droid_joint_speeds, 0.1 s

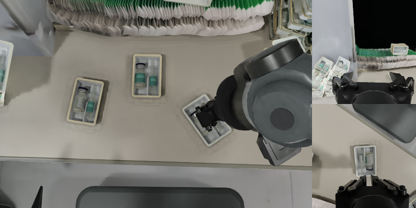R joints 24 48 -91 104 -58 32 -37, 434 -86 76, 20 17 -97, -53 85 4, 14. L joints 126 -75 -37 -136 -9 -2 1, 289 208 222, 94 -16 -30, -16 -99 0, 89. Camera 288 -3 714, 23 1 -97, 1 -100 -1

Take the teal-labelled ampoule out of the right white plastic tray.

[0.08, -0.01, -0.10, 0.02, -0.03, 0.03, 0.11, 0.85, 0.00, 0.00, 0.00, 0.00, 0.00, 0.00, 0.00, 0.00]
